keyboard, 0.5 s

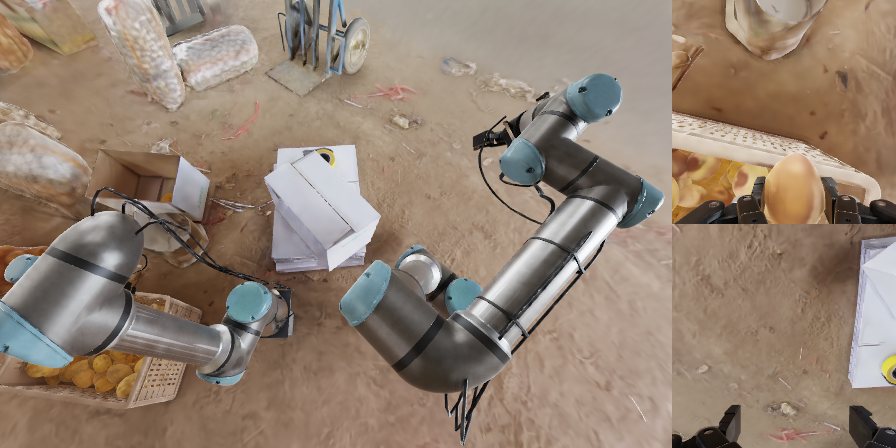R 419 583 533, 0 88 47, -100 -1 1, 87. L -761 962 226, 15 99 4, 98 -15 14, 49. Camera 1299, -1 89 45, 100 2 0

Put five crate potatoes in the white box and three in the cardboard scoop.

L> a15 w106 i2 e32 j8 x40
